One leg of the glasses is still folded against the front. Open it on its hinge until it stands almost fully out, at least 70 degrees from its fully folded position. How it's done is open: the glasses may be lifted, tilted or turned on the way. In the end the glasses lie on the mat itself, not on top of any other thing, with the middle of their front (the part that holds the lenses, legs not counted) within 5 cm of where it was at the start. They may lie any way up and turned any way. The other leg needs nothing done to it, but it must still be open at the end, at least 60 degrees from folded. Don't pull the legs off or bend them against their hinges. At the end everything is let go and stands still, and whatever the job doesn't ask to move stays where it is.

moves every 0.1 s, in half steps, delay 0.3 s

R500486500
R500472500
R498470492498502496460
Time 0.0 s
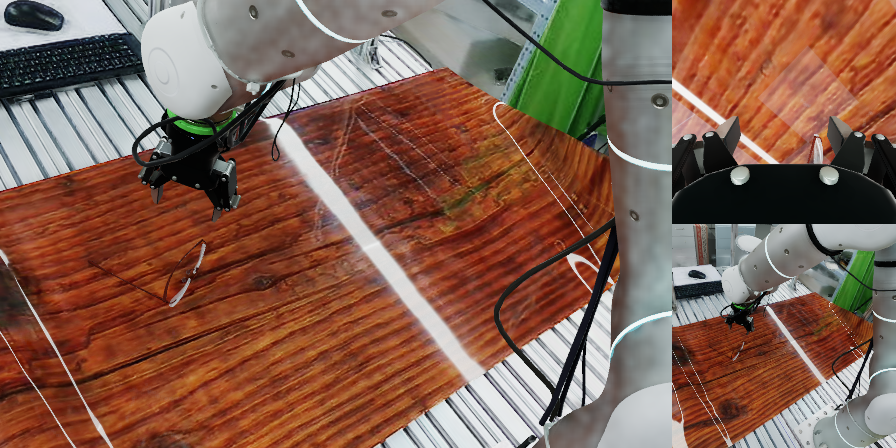C544 R487688432496600505402495517080e545523348

R498476481498502490460
R493480477497502488460
R489480476498502490460
R491480480498502490469
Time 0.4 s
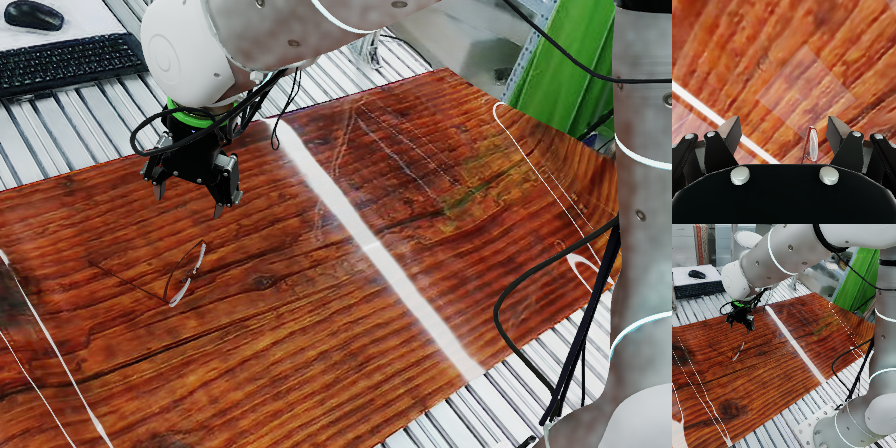C544 R488685430499600504402498519071e546521347

R492486477498502490483
R489492476498502490500
R491498476496502491500
R494500478496502491500
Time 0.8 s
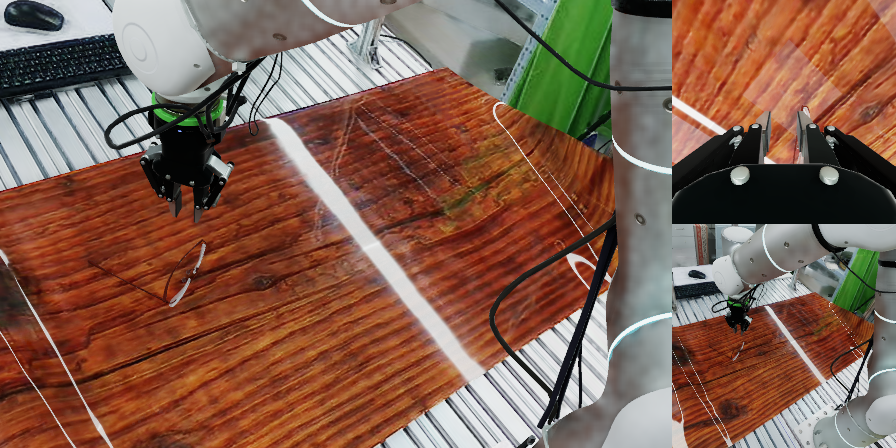C544 R487682424508600501403508521020e545521344

R495500480498502492500
R493500481498500492500
R494500483497500495500
R494500487497500495500
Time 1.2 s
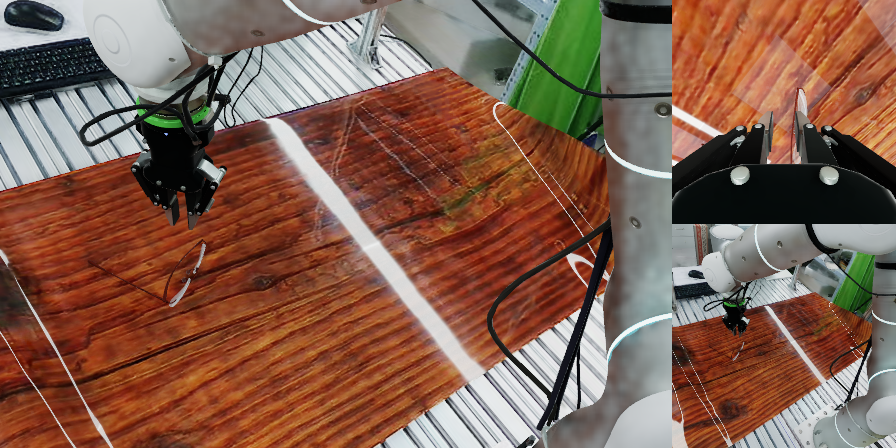C544 R487682420514599498404514523020e543522343

R496502486497500495500
R495504485499500494500
R495504485
R496504486498500496500
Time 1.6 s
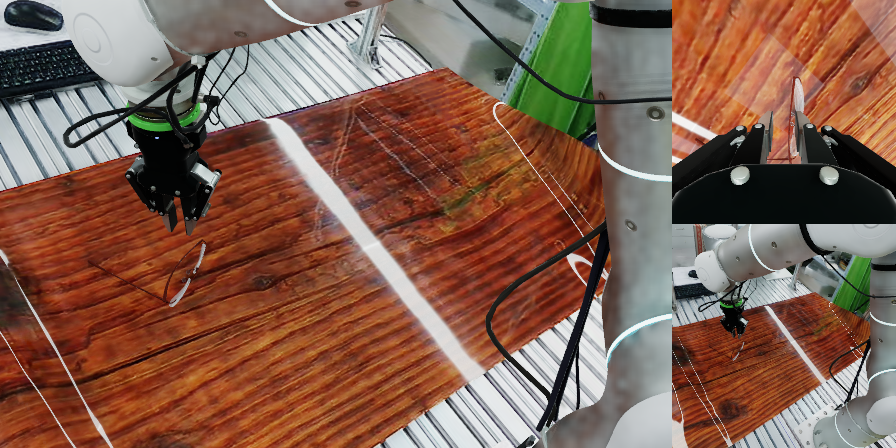C544 R487681417518598496404518523020e541523343

R499502487
R498502490498502496500
R498502490
R496504491498500496500
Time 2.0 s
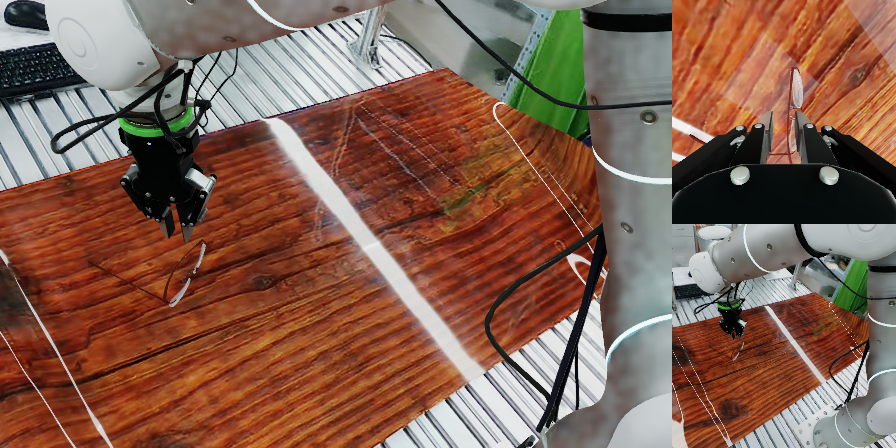C544 R487682414521598496405522523020e540524342

R498504490
R496504491
R496502491498500496500
R498502490
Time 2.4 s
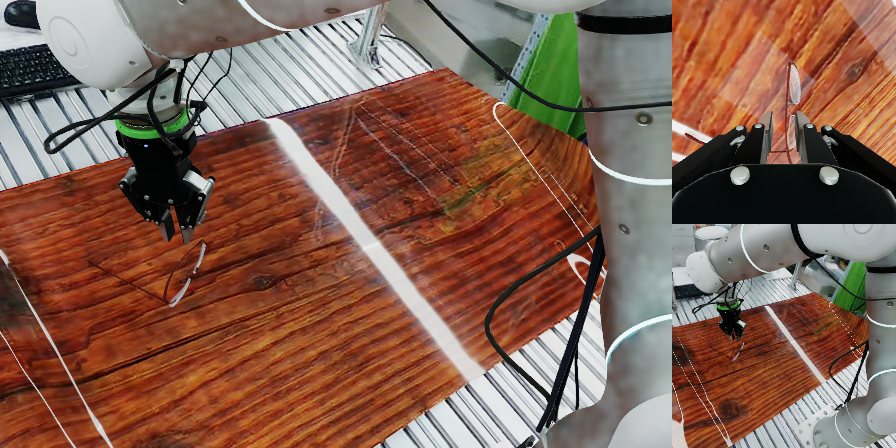C544 R487682413523597495406524524020e539525342

R494502492
R496502491499500498500
R498502490
R498502490498502496500
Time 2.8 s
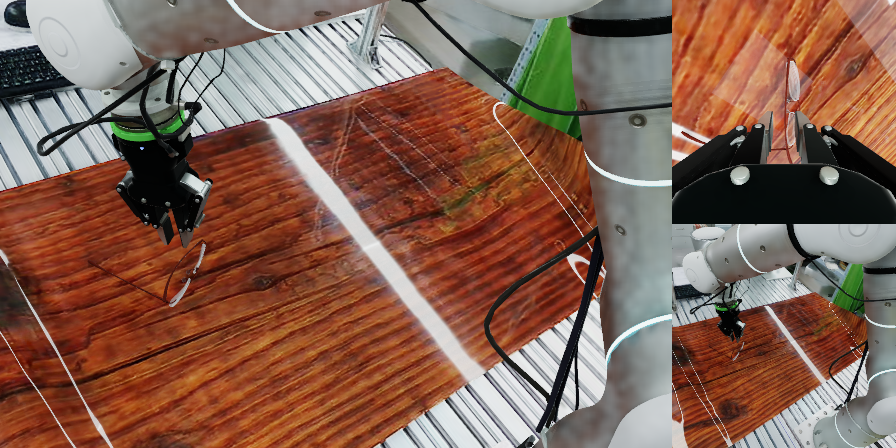C544 R486682412525597494406525524020e538525342

R498502490
R495504494
R497502495
R499502494
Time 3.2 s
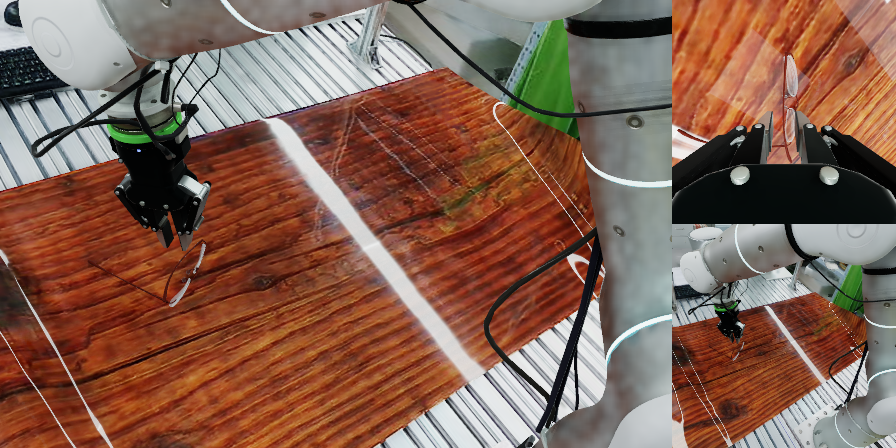C544 R487682410527596493407528524020e537526342

R500502496
R500502496
R500502496
R500502496
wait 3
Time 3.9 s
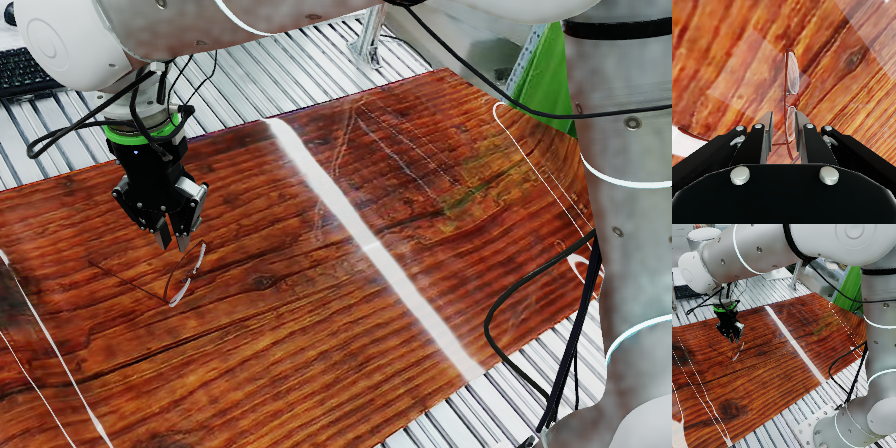C544 R486682409527596493407528524020e537526342

hold
R503508501
R503514501
R508518498
R508516498
R508514498
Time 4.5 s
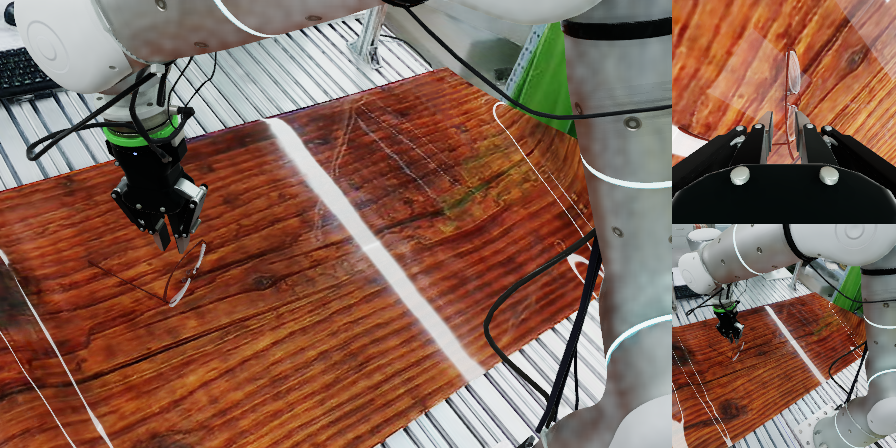C544 R486683409526596493407527524020e537526342

R506514499
R507514501
R507512501
R507510501
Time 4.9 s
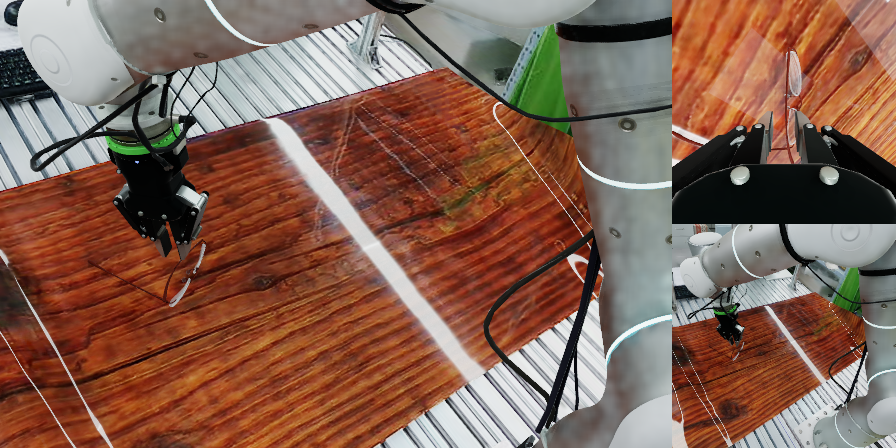C544 R487686409526596493407527524020e536527342

R504508500
R504508500
R505508502
R505508502
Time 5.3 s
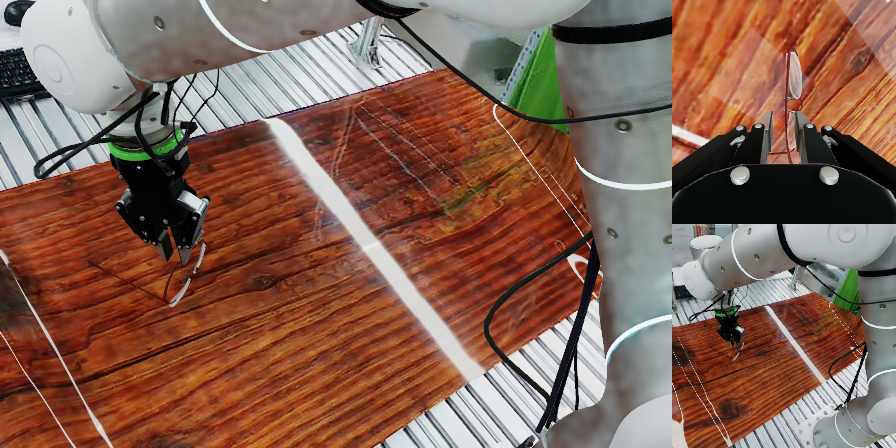C544 R487688409526596493407527524020e535527342

R507508501
R504508500
R504508500
R504508500
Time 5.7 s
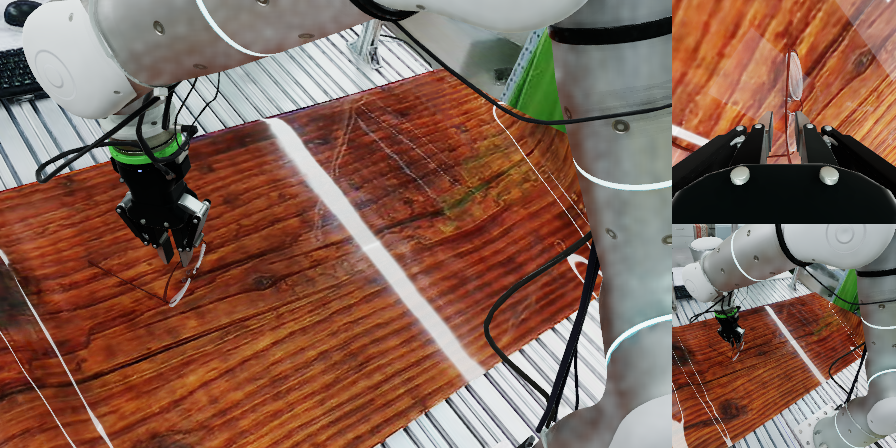C544 R488689409526596493407527524020e535528342

R505508502
R507508501
R505508502
R504508500
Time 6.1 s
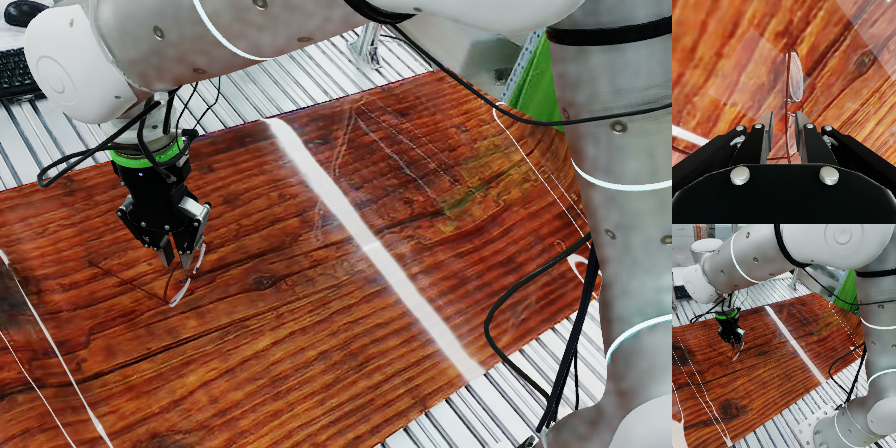C544 R488690409526596493407527524020e534528342

R504506500
R504502500
R503502501
hold
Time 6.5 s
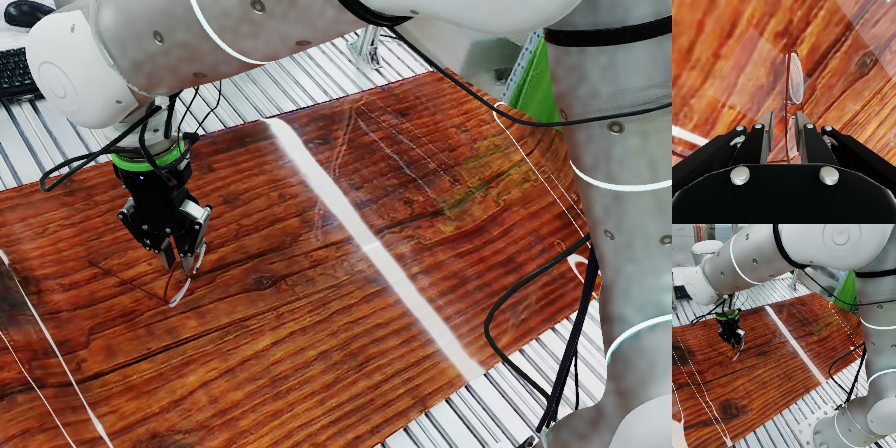C544 R488691409526596493407527524020e534528342

hold
R501500502499500498480
R501500502499500498480
R499500503500500500482
R499500503500500500495
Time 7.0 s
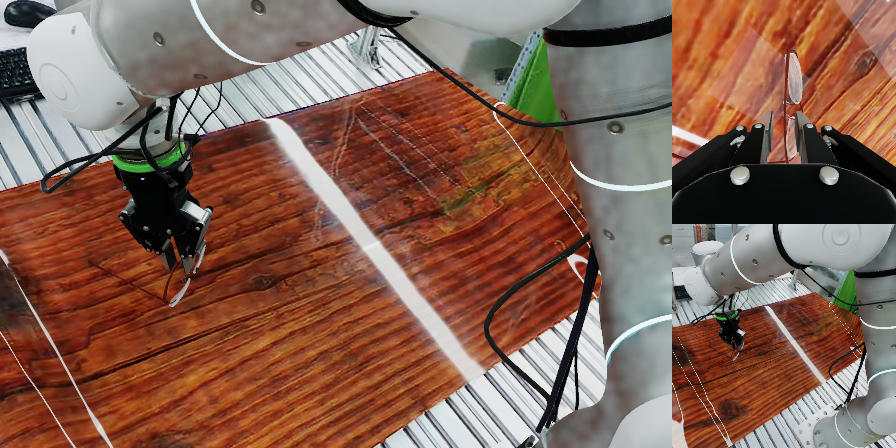C544 R489691408527596493407528524019e534528342

hold
hold
hold
hold
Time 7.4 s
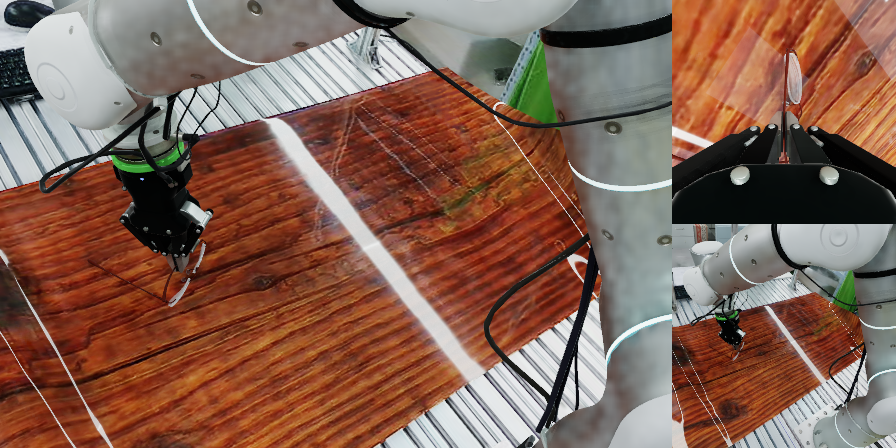C544 R489691409527596492407528524001e533529342

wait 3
R493500503504512500499
R487502506508522498499
R483504510510530498499
R480504514510534498499
R480504518512536497499
R479504521512536497499
R479504521512536497499
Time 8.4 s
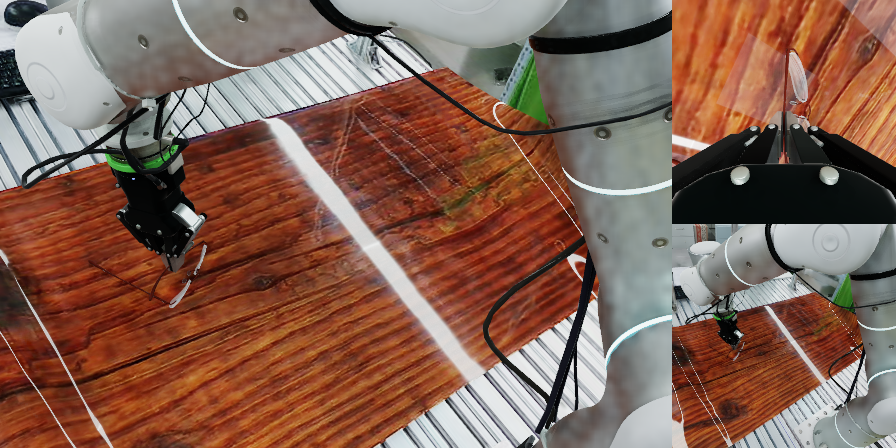C544 R486692409527596492415528545001e531531342

R480504523512536497499
R483502526513536499499
R483502526513536499499
R486502526512536497499
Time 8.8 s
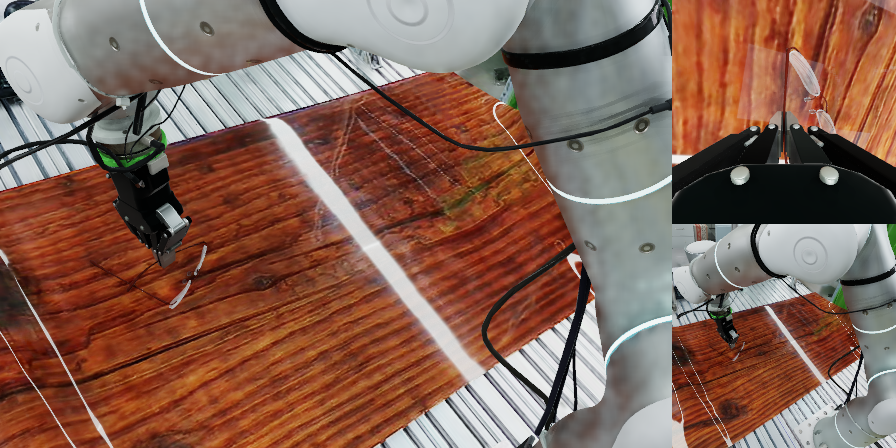C544 R483693412528596492432526568001e526535341

R488502526512532497499
R490500520508520498499
R492500517506520499499
R493500519508524498499
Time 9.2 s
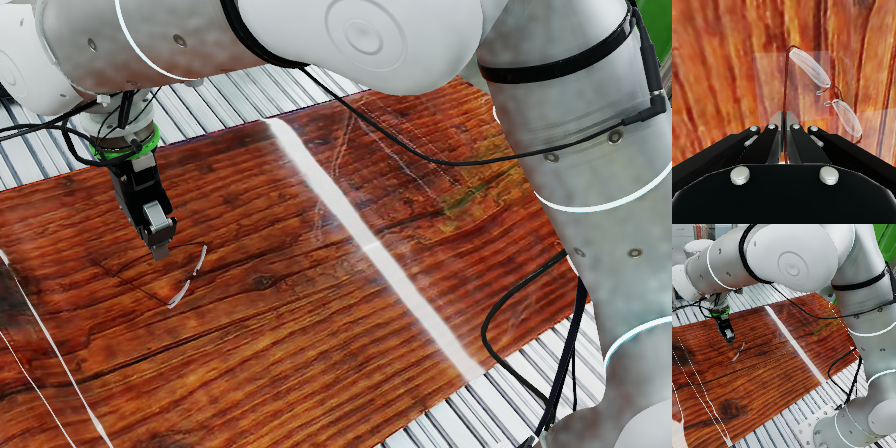C544 R480694416527596492452520585001e523538341

R495500522508524498499
R495500518508522498499
R495500518508520498499
R496500515505516497499
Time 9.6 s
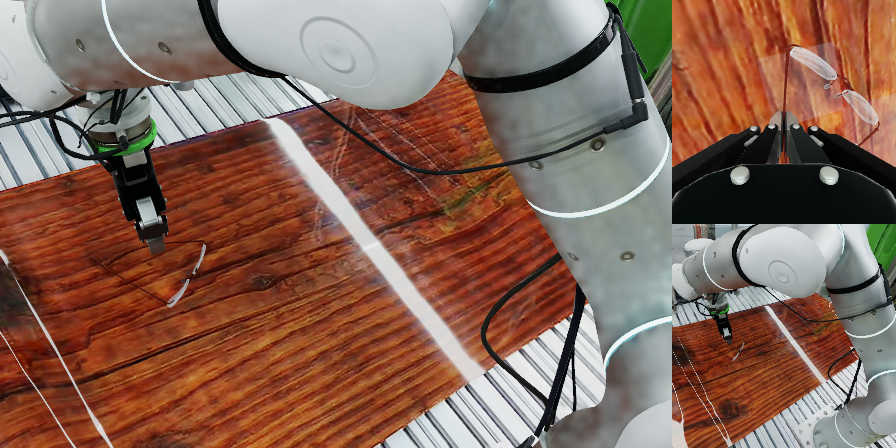C544 R479695418527596492465517592001e521541341

R498500514504514498499
R497498512504512500499
R500498513504512500499
R500498513504512498499
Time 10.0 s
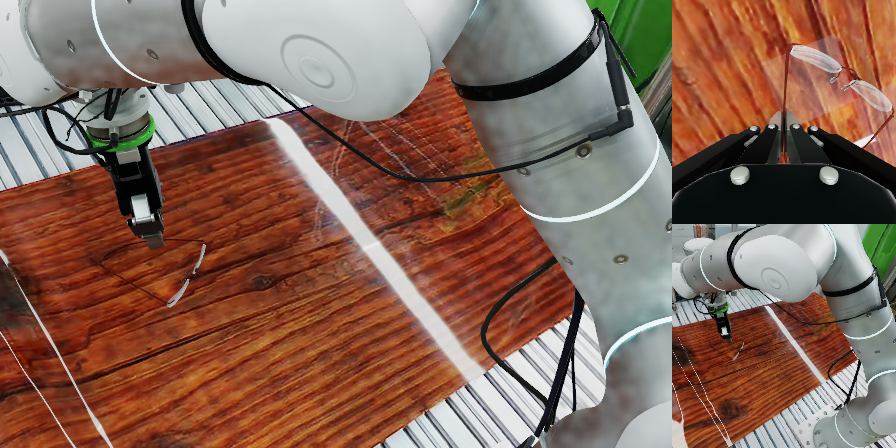C544 R478695420527596492479514597001e519543341

R499500512504510498499
R499500512504510500499
R501498511504510500499
R501498511504510498499
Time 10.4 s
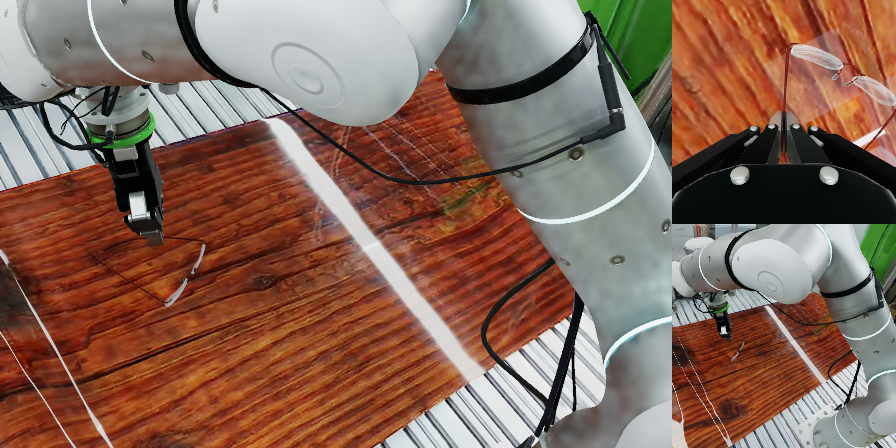C544 R478695421527596492486512598001e518544341

R500500509504510498499
R500500509503506501499
R502498508503506501499
R502498508504510498499
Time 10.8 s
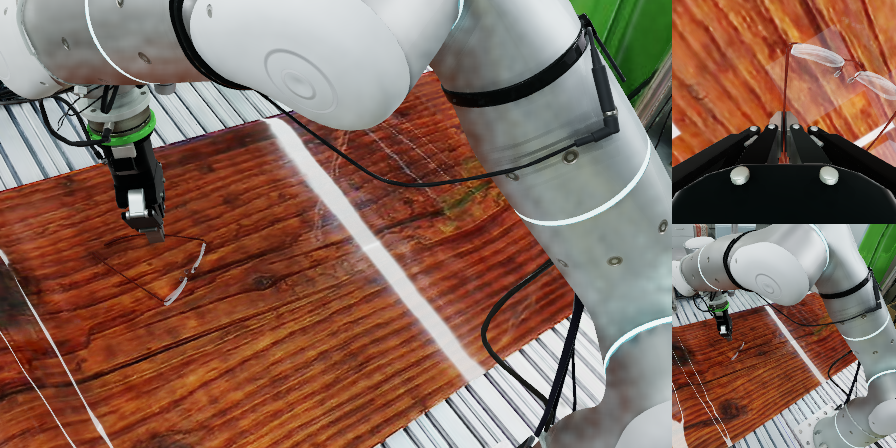C544 R478695423527596492494510599001e517545341

R502498508504512498499
R500500509504510498499
R501498511504510500499
R500498509503506501499
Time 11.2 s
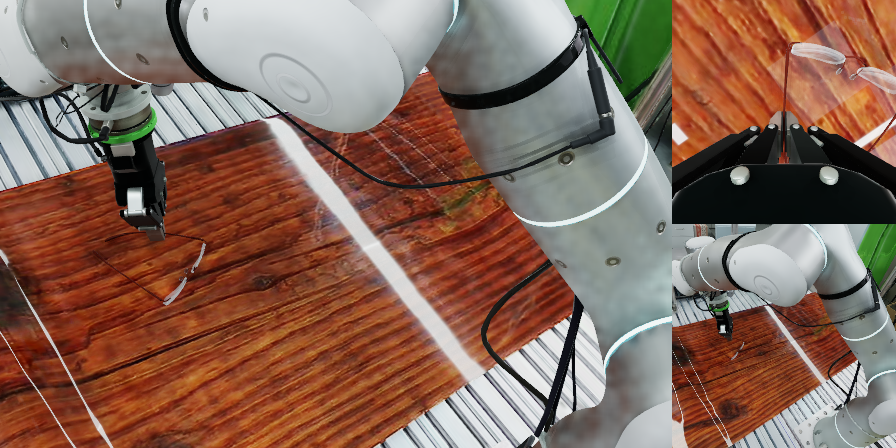C544 R478695424527596492499508600001e517546341

R501498506
hold
hold
hold
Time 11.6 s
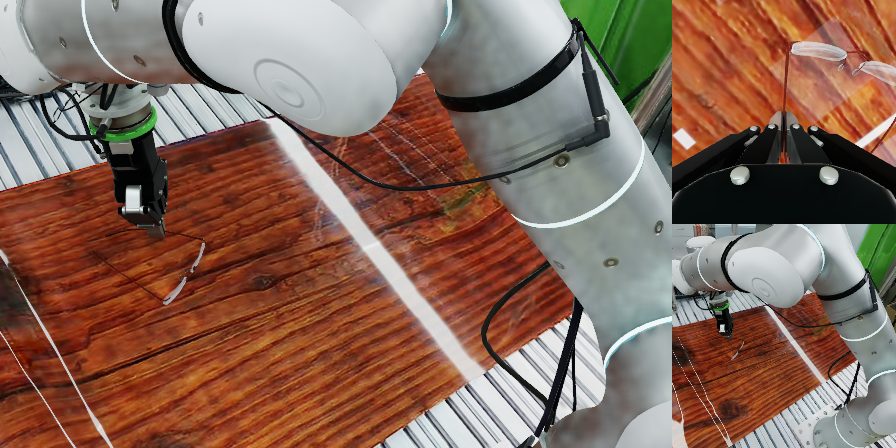C544 R478695425527596492504507600001e516546341

hold
hold
hold
hold
hold
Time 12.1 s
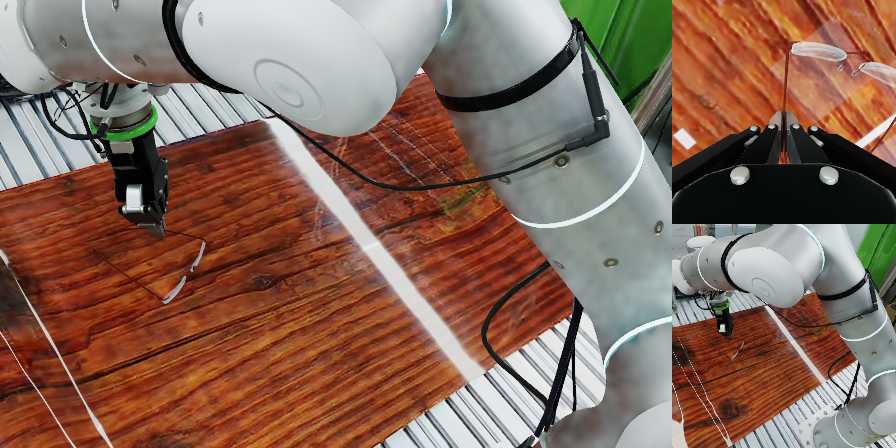C544 R478695425527596493504506600001e516546341

R500500500500500500519
R500500500500500500519
R500500500500500500518
R500500500500500500507
hold
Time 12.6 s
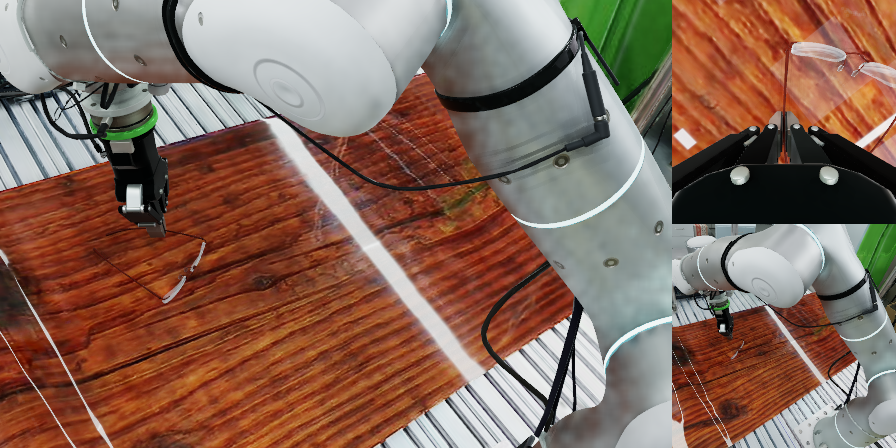C544 R478695425527596493504506600007e516546341

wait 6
R494476501
R488450503
R484430512
R480426518
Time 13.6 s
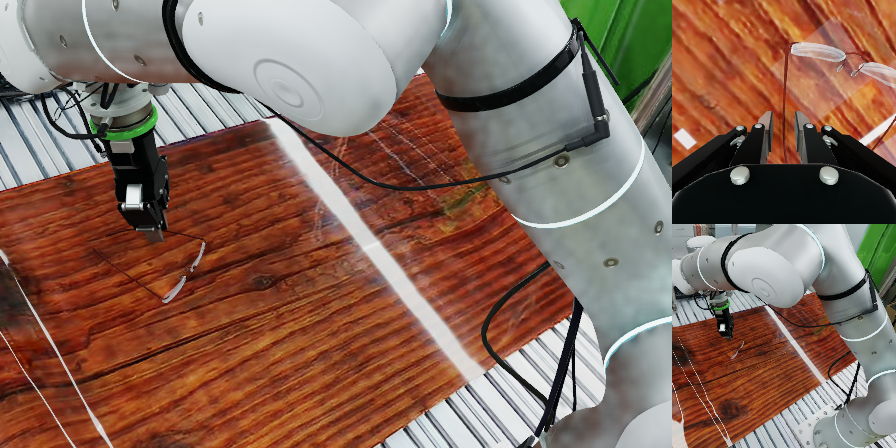C544 R479695425528596492505507600020e517545341

R495430522
R506434526
R507456519
R499480512
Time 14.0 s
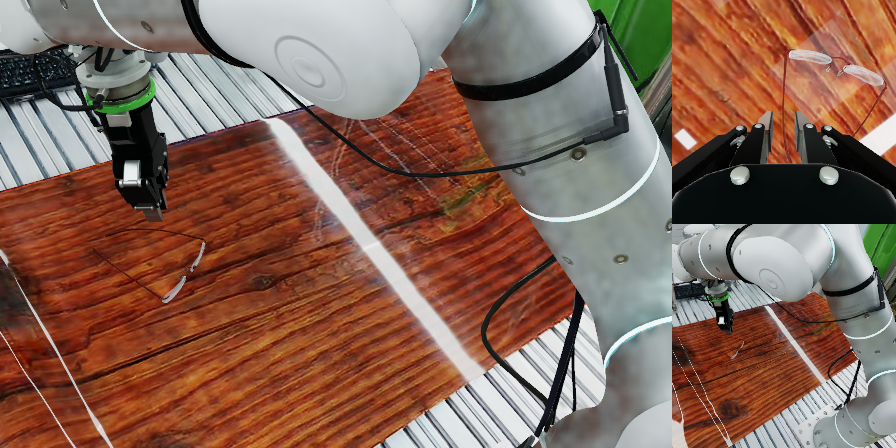C544 R477684426528596492504507600020e519542341

R498494501
hold
hold
hold
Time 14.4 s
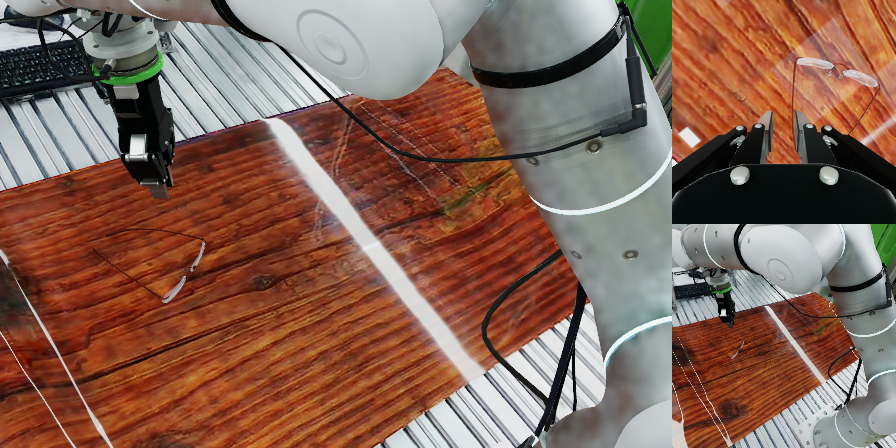C544 R478677429527596493505506600020e522540342

hold
hold
hold
hold
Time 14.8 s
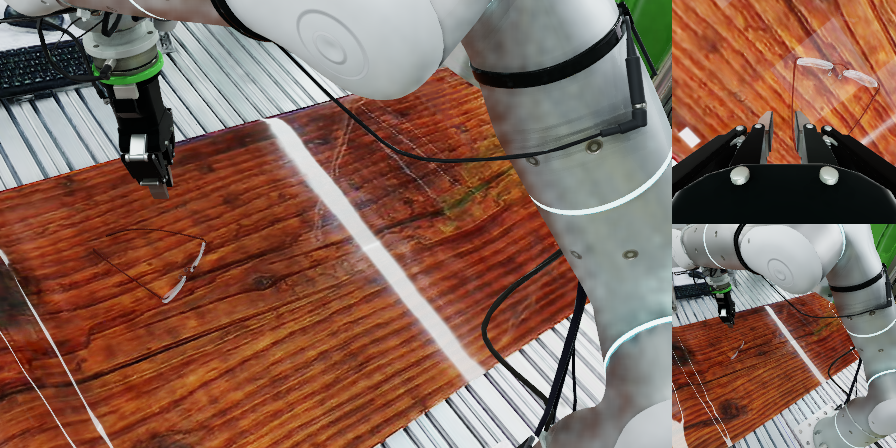C544 R478677429527596493505506600020e522540342

hold
hold
hold
hold
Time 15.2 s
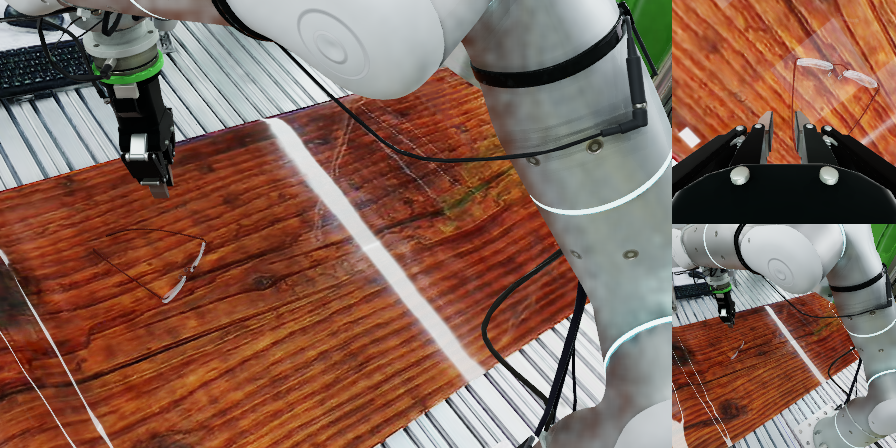C544 R479677429527596493505506600020e522540342

hold
hold
hold
hold
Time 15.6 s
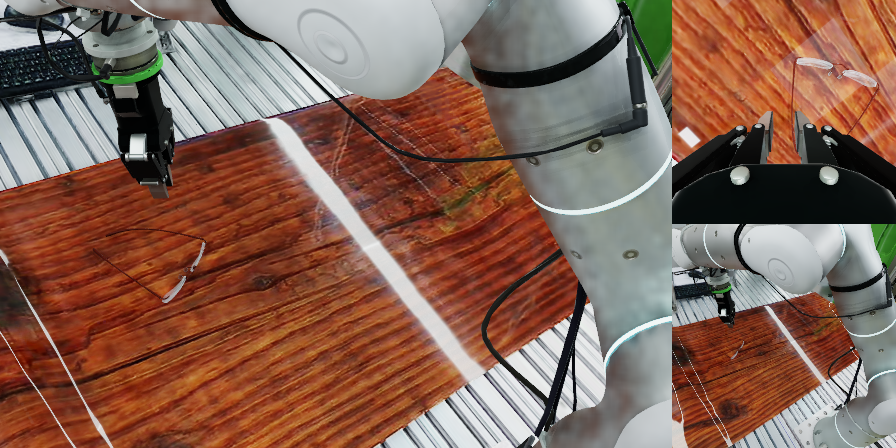C544 R478677429527596493505506600020e522540342

done
